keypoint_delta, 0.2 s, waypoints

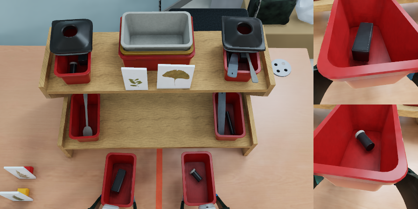R 119 923 156, -15 30 94, 99 -1 16, 75. L -115 925 154, 15 31 94, 99 2 -17, 74. Camera 1019, 0 90 45, 100 0 0

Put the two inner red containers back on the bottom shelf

R472450514524493507475496498 L526450514474490507522493497
